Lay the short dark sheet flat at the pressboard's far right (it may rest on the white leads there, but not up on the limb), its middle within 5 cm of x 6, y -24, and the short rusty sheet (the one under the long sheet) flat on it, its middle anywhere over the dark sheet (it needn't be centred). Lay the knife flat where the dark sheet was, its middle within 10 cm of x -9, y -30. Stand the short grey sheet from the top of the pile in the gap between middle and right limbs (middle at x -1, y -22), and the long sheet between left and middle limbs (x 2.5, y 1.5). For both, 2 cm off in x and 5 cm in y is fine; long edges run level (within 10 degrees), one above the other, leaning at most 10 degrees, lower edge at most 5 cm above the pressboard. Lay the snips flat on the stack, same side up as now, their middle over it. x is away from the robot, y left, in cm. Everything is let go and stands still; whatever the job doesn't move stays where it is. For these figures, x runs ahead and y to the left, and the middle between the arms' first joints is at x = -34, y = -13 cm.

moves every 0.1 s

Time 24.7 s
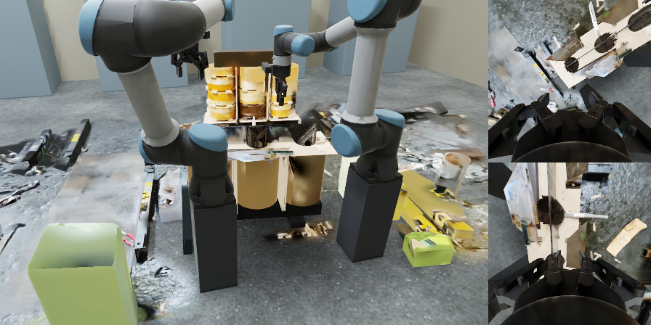C529 R541626610501600500487500599040 L452590569499600502590502457085

R499497501
hold
hold
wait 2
R494509487
R482529452
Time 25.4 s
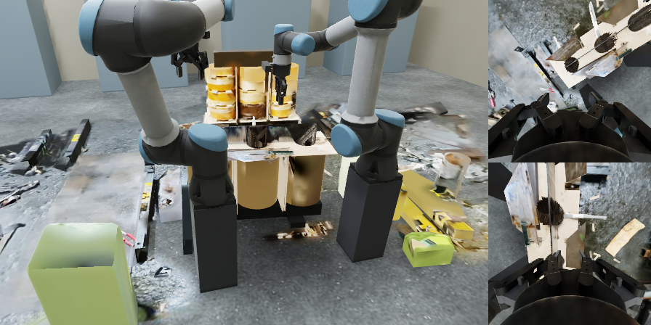C529 R540626610500600500487500599040 L452590569499600502590502457085

R472553406
R475549411
R478562381
R487547407
R495552395
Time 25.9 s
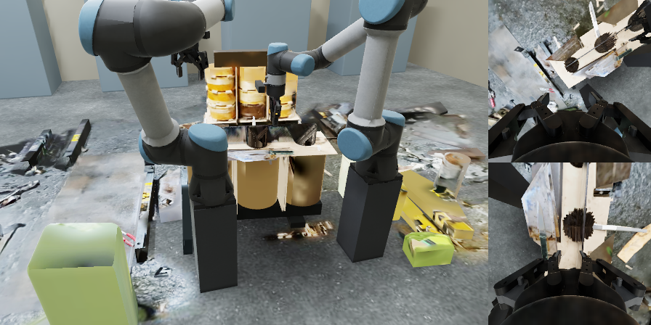C529 R533640583500600500487500599040 L452590569499600502590502457085

R501545407
R504534429
R505522452
R504513473
R503507486
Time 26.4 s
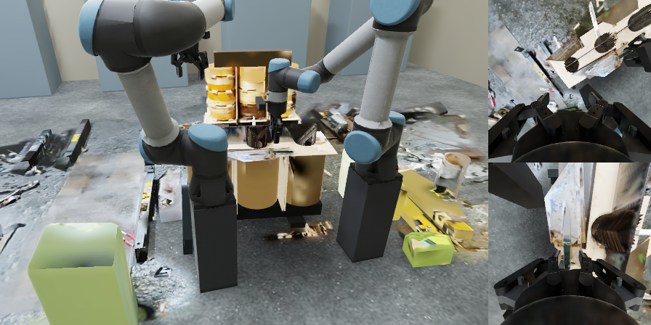C529 R533649563500600500487500599040 L452590569499600502590502457085

R502504493
R502502496
R502501497
R501501499
hold
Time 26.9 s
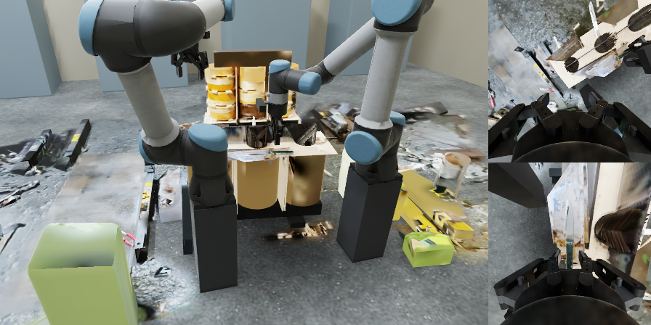C529 R533650562500600500487500599040 L452590569499600502590502457085

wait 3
R500505501
R500510500
R500515500500499500500
R500518500
R500520499500499500494
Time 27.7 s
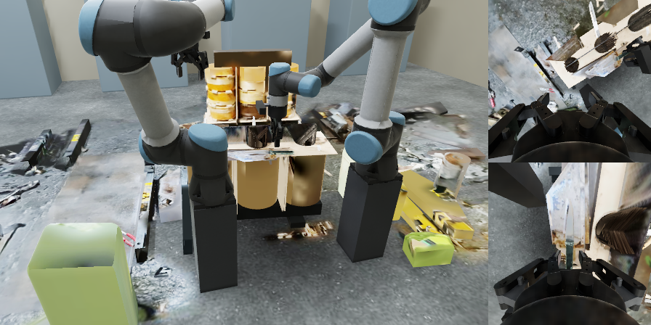C529 R533653562500600500487500599040 L452590569499600502590502457085

R500520499500499500494
R500517499499499500494
R500516499
R500515499
R500514499
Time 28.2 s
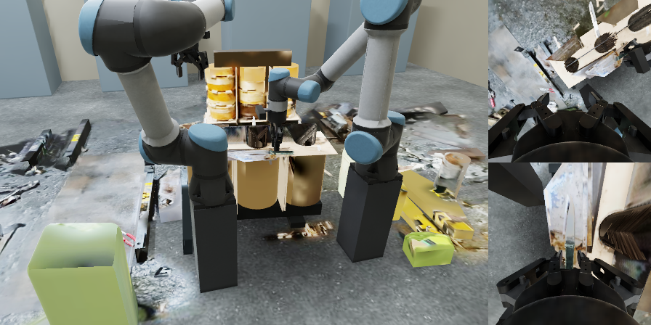C529 R533658562500600500486500599034 L452590569499600502590502457085

R500511499
R500509500
R500508500
R500506500
R500505499
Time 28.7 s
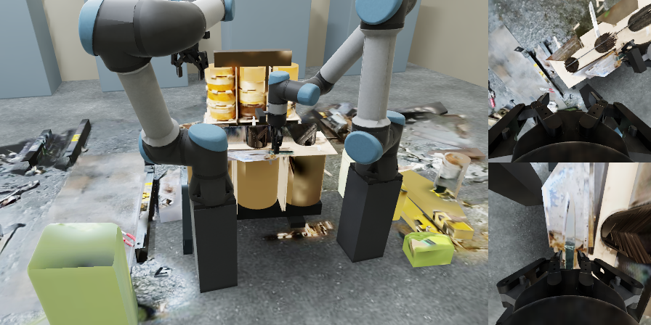C529 R533660562500600500486500599034 L452590569499600502590502457085

R501504499500500500466
R501503499500500500466
R500502499500500500466
hold
R500501500500500500474
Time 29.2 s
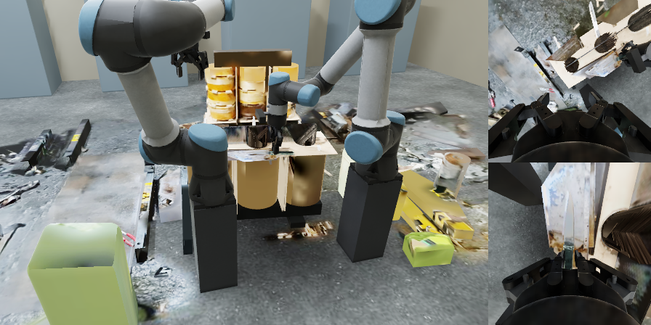C529 R533661562500600500485500599021 L452590569499600502590502457085

R500501500500500500479
R500498500500500500479
R500494500500500500479
R500486500
R500478500
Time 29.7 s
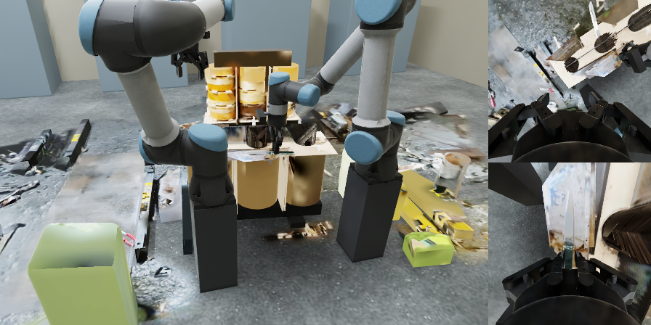C529 R534660561500600500485500599021 L452590569499600502590502457085

R499480501
R499483501
R498489501
R498492501
R498494502
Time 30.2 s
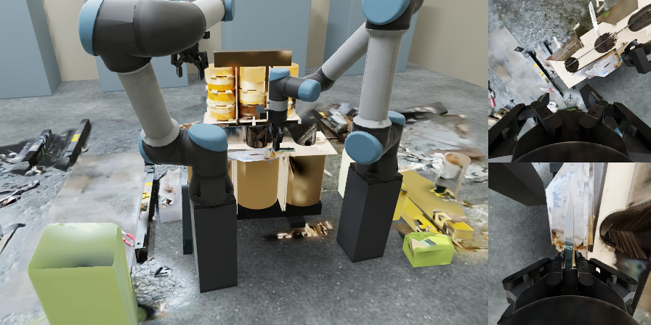C529 R534657561501600500485501599021 L452590569499600502590502457085

R498495502
R498496502
R499498501
hold
hold
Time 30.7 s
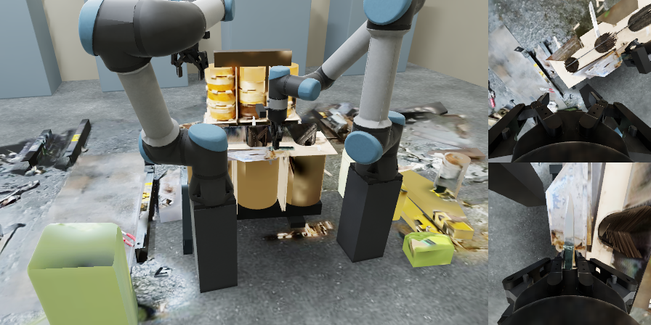C529 R533655562500600500485500599021 L452590569499600502590502457085

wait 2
R506500504
R523497512
R546494522
R572492529
R594494530500499500490
R607498525
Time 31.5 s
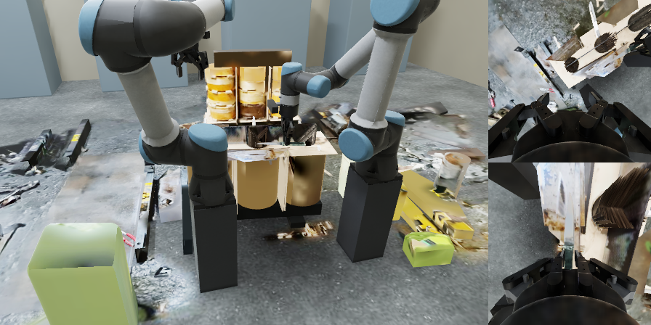C529 R548653569500600501485499599021 L452590569499600502590502457085

R610504515499498500490
R602510505
R586514497
R564514493
R541511492
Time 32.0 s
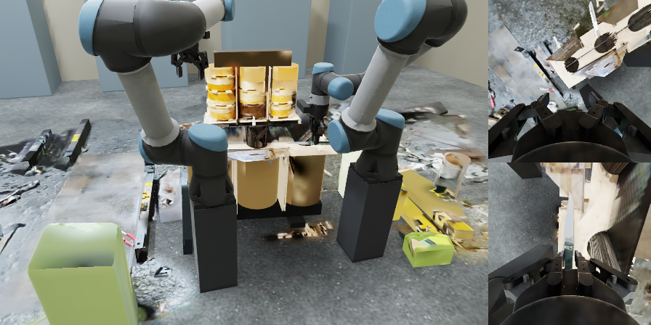C529 R577655572500600500484500599021 L452590569499600502590502457085

R523508494
R512505495
R505503496
R502502497
R501502497
